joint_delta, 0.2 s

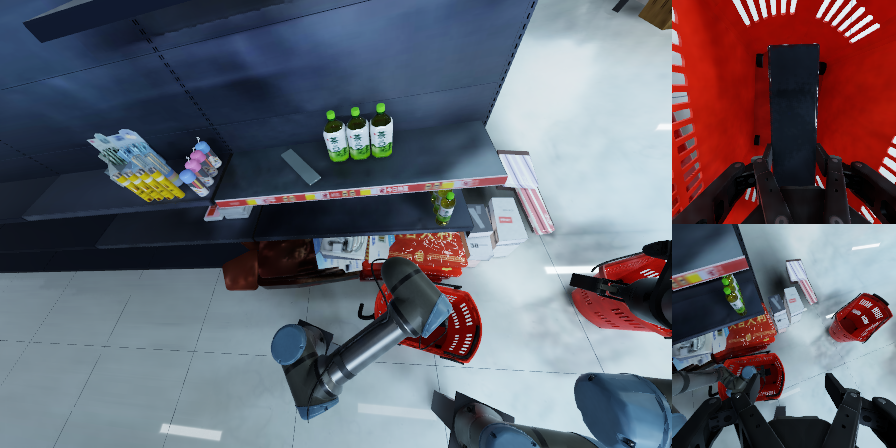R joints -74 -55 -112 -79 83 15, 373 -367 1023, 45 -1 -89, -1 -100 0, 88. L joints -126 -165 -98 -17 93 40, 340 -95 222, -12 12 -99, -97 -24 9, 60. Camera 71 4 1596, 42 35 -84, 38 -90 -19

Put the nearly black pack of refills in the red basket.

L491397590520496527480
